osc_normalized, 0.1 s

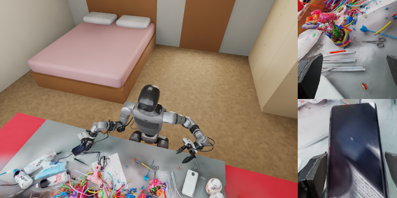R 225 -406 70, 60 -41 -68, -59 -81 -3, 71. L 168 249 168, 65 -67 -37, -76 -50 -42, 80. Camera 664 195 1141, -67 -20 -71, -28 96 0

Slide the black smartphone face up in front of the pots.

[0.013, 0.028, 0.012, -0.001, -0.008, 0.069, 0.23, 0.004, -0.012, 0.001, 0.043, -0.020, -0.054, -1.00]
